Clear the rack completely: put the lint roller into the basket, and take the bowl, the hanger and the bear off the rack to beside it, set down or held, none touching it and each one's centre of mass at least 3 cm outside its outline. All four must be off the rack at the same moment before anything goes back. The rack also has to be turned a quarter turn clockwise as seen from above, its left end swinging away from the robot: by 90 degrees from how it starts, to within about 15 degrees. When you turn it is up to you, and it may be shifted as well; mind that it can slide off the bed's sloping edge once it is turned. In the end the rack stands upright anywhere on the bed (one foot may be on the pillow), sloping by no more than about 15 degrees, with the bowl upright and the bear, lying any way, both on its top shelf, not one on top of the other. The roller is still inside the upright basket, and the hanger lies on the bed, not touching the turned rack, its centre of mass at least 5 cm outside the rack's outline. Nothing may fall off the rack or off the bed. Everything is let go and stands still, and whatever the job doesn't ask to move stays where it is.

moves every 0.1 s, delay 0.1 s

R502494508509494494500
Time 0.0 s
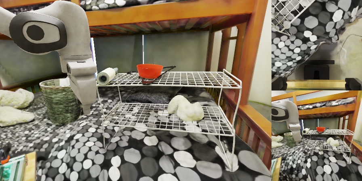C518 R454547355497600498553500415079e358459294

R504488516517488489500
R503484522525483485500
R498482523529480483500
R494482523530479482500
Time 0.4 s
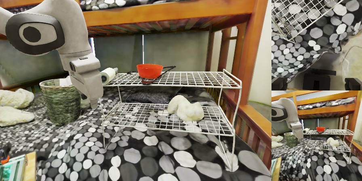C518 R458543361508599513562505422078e358460290

R492482523531479482500
R492482524531478482500
R493482524531478483500
R494483525530478483500
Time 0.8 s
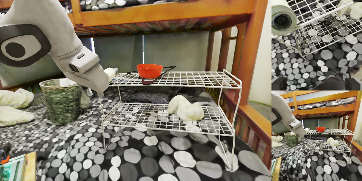C518 R460537368521587544579511439078e358465277

R494482525530478483500
R494482526530478483500
R493481527531478483500
R492480527531477484500
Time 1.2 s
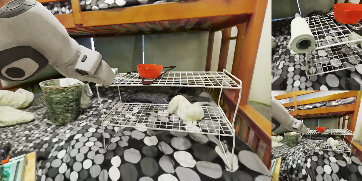C518 R462531375525566571592508461078e371472262

R491479528532477484500
R490484520524483490500
R489488512516489495500
R491491504509494498500
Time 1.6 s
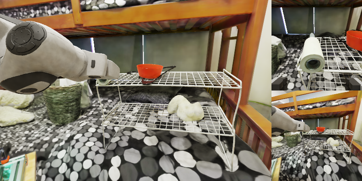C518 R462527383517543589598501481078e393483248

R495494499504498498500
R496498498
R496501498
R496501498
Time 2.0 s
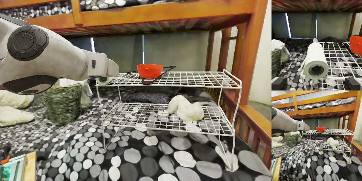C518 R461525384515539591599501483078e397488245

R496500498
R497500498
R499500498
hold
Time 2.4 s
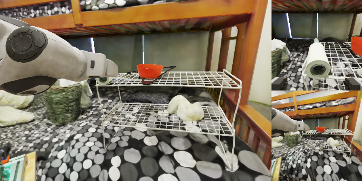C518 R460525383515538591599500484078e396489244

hold
hold
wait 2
R503505511500499500500
R505509522500498500500
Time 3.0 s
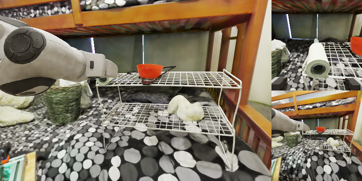C518 R460525383515537592599500484078e397490244

R507513532500496500500
R508514541499495501500
R511513543498495500500
R514513542496497499500
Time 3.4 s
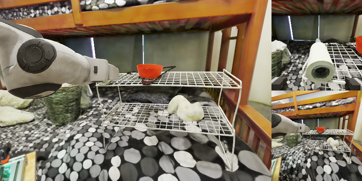C518 R460529390511534593599502488078e410491247

R515512535495498498500
R514511529495500498500
R512507520495500498500
R510504513495501498500
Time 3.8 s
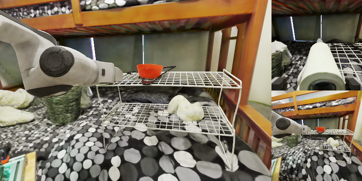C518 R461531398509534594599503490078e422491252

R509502508495501497500
R509502506495501497500
R508502506495501497494
R507502506495501498494
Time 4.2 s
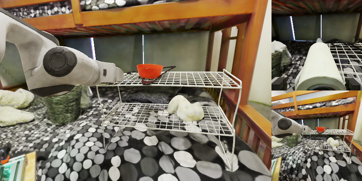C518 R462531399509534594599503490076e424491254

R506503506496501498489
R504502506496500499489
R501502505497500499494
R500501503498500500489
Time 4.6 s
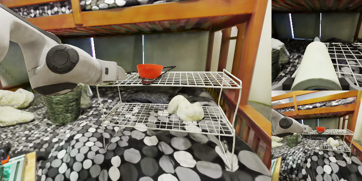C518 R464532400510537592599500489056e424488256

R499500501499500501489
R498499499501500501489
R498500498501500501490
R499500498501500501494
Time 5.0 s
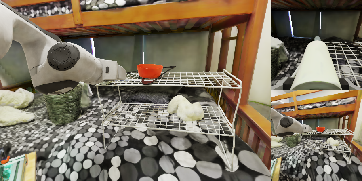C518 R464532401510539592599499489054e424486258

R499500498501500501494
R499500498501500501494
R499500498501500501504
R499500498
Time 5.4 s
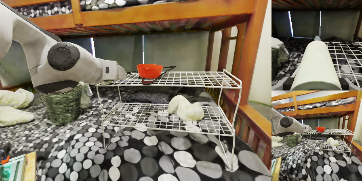C518 R464532401510538592599500489054e424486258

R499500498
R499500498
R499500498
R499500498
R499500498
R499499498
R499499498
R499499498
R498499499
hold
R498482501
R498465501
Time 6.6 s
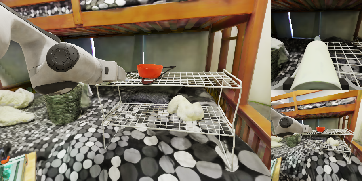C518 R464532400510538592599501488054e422486257

R481456511496499500500
R467455520492499500500
R448468532487500500500
R436486542481501500500
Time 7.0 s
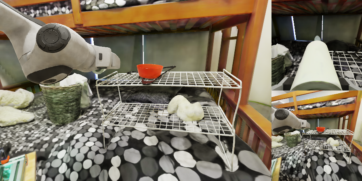C518 R457518402507537593600502491054e414482256

R428500549477501500500
R427507553475502500500
R429508554476502500500
R431505555477502500500
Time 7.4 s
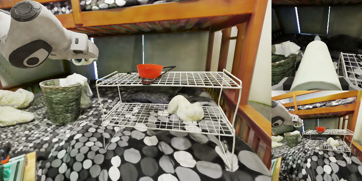C518 R433513412505551586600500493054e398468266

R431500557479501501500
R429496558480501502500
R427494559481500502500
R425493559482499502500
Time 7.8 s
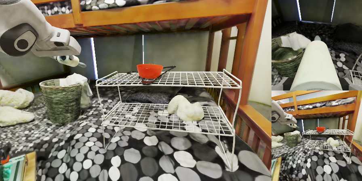C518 R412512424506567574600499493054e381459279

R423493560482499502500
R421494561482499502500
R419494563482498503500
R417495564482498503500
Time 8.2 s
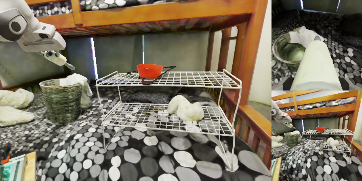C518 R390508436506579561600498493054e373456290

R439498553487498504500
R462502541492498504500
R481505529495498504500
R489507519496498503500
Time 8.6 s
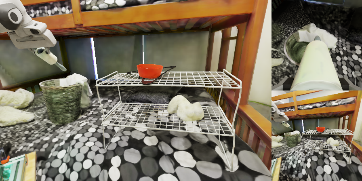C518 R375506446505585552600498493054e373454302

R488506514497498502500
R485504512498498502500
R486504512498498502500
R489504510
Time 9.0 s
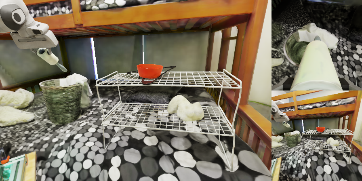C518 R374506448504586551600499494054e374454305

R494503507
R497502503
hold
R499499497
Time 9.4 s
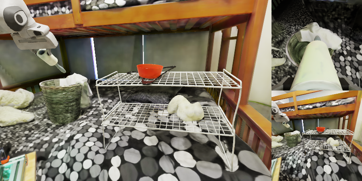C518 R372508451502587549600501495054e375453308

R499498496
R500498496
R501498496
R502498497
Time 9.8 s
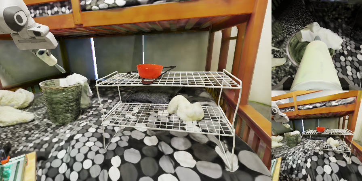C518 R371508451502587549600501495054e375453309

R502498497
R502498497
R502499497
R501499497
R501500497
R489509514490507501500
R478519531479514503500
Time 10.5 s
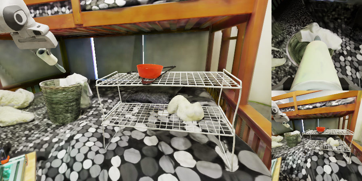C518 R372507451503587549600501494054e375453310

R468528551471519506500
R463535571468521510500
R472549580471519512500
R482561581474517514500
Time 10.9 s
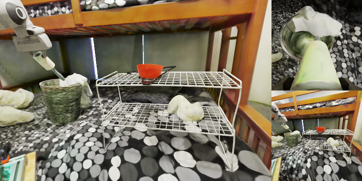C518 R363512456511597523596496474054e379455325

R491572572479513514500
R494575561482510512500
R495573551486507510500
R495568544488506509500
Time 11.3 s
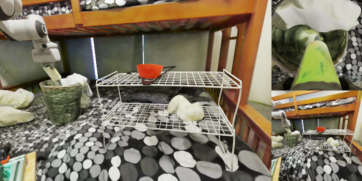C518 R363535474502600499591498460054e389467358

R495566541489506508500
R497565540489506508500
R497556534492505507500
R496547528495503506500
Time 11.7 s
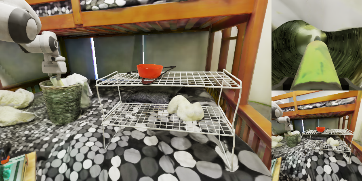C518 R363554482497599488589497454054e391480372

R496536520498502505500
R496528514499501504500
R496517510500500503500
R496510510501500503500
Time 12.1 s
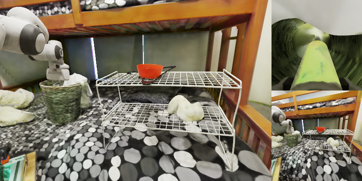C518 R363562485495599485588497453054e391486377

R496506510502500503500
R496506510502500503500
R496506510502500503525
R497507510501500503525
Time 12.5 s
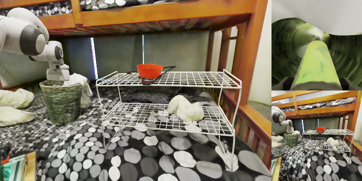C518 R363563485495599485588497453060e391487378

R497507509501500503518
R497507508501500503500
R497506505
R498504502
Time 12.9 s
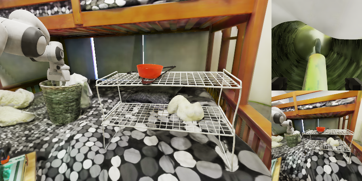C518 R363564487494599486588499452078e391488379

R498500500
R498497499
R499496498
R500497498
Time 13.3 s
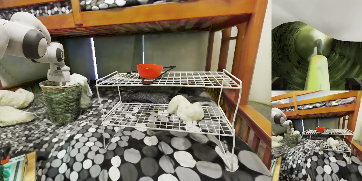C518 R362565488493599487588500452078e391490380

R501499497
R502499497
R502499497
R502499497
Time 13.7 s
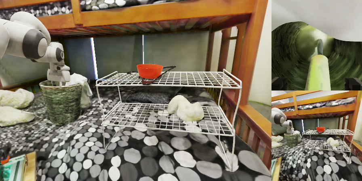C518 R362565488493599487588500453078e391490380

R502499497
R501499497
R501499497
R500499497
R500499497
R499499497
R500475497502500499500
R500451498504499498500
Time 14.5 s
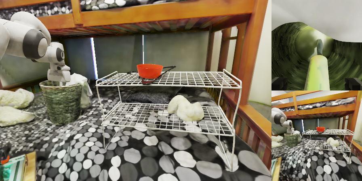C518 R362564488493599487588500453078e391489379

R501430497506498497500
R502418497508498496500
R511417493508498495500
R519421490508498496500
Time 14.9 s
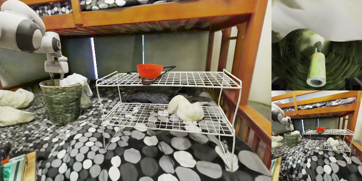C518 R362546487496600493589501455078e391482374

R538435482507498496494
R553448475506498497494
R568465466504498498489
R575476461504498498489
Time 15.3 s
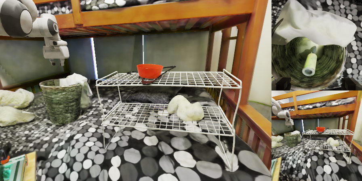C518 R373525483500600501590501457068e391472364

R577482459504498498489
R576485459505498498491
R574484458505498498489
R573483459506498498500
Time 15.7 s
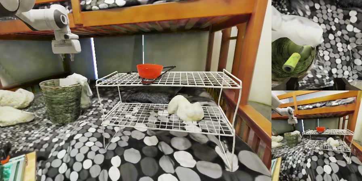C518 R396518472501600503592501460041e395463350

R573482460506498498507
R573482460506498498500
R574484461506498498500
R574485462507499499500
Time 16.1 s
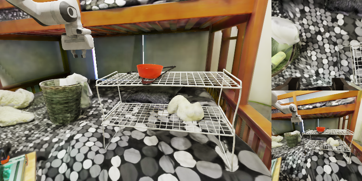C518 R420513459502600506593501462042e394457338

R574487463507499500500
R574488464507498501500
R574490464507498501500
R574491465507498501500
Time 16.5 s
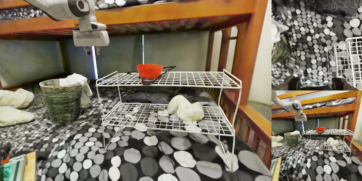C518 R443510446501599511593503464042e394455331

R574493466507499501500
R574494467507499502500
R575495468507499503500
R576496469507498503500
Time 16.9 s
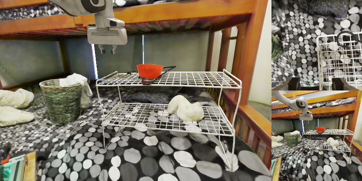C518 R466508433498599516594507466042e397455328

R578497471507498504500
R580499474507498504500
R582502476506498505500
R584503477505498506500
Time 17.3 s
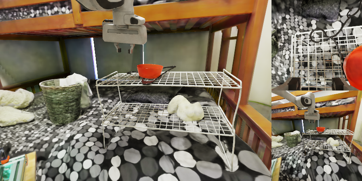C518 R488508420495597522594512468042e402456327

R585504478505498507500
R586503478505498507500
R588503478505498506500
R589503477505498506500
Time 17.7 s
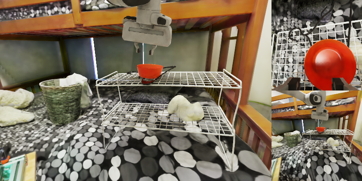C518 R510509408489596527593520469042e414460329

R565503488504498504500
R542502500502498502500
R521501510
R508498514
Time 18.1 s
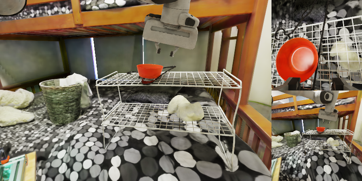C518 R528510400485594531593525471042e428467331

R504497512
R504497509
R506499507
R507501505
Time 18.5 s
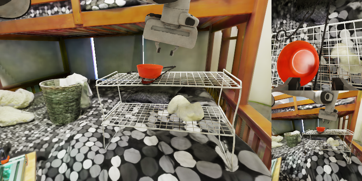C518 R528509402484594531593525473042e429468332

R506501502
R504501500
hold
R499498499
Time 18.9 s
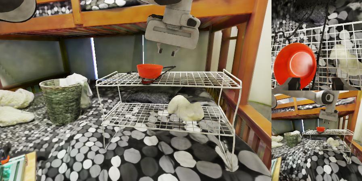C518 R530510403484594531593524473042e431470334

R498498499
R498498499
R498499498
R498500498
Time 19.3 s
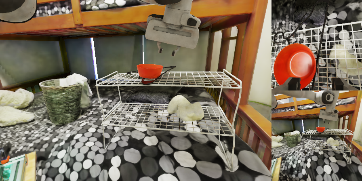C518 R530510404485594531593524472042e431470334

R498500498
R498500498
R498500499
R498500499
R496512503
R494524507501500501500
R493535511
R493542514
R493541514502500500500
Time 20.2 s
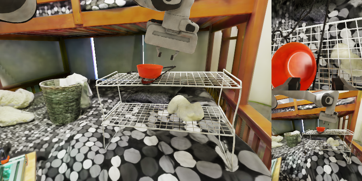C518 R529516405483594530592526472042e431470334

R493538514
R494529512
R496522510503500499500
R498513508504500499500
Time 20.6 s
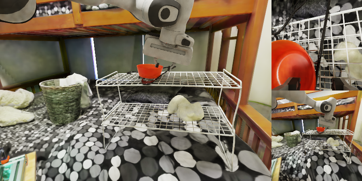C518 R526527408482594529592526471042e430470335

R500507506504499499500
R501503505504499499500
R501501504503499499500
R501501504503499499495
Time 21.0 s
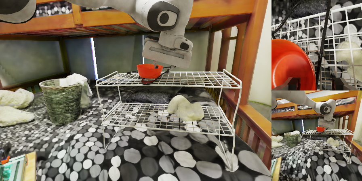C518 R526529409482594529592527471042e430470336

R501501504503499499495
R501501503503499499491
R501501502502499499491
R501501500501499500495
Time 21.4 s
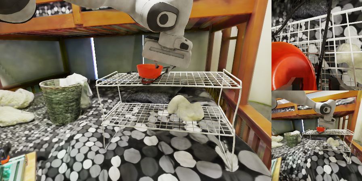C518 R526529410483593531592527472027e430470336

R500500499501500500491
R500500498501500500491
R500500499500500500491
R500501499500500500495
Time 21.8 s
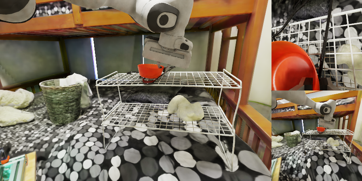C518 R526529410483593532592527473010e430470335

R499500500500500500495
R499500500499500500495
R500500500499500500495
R500500500499500500495
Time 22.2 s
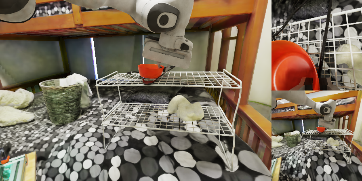C518 R526529410482593532592527473007e430470335

R500500500499500500506
hold
hold
hold
R499483500
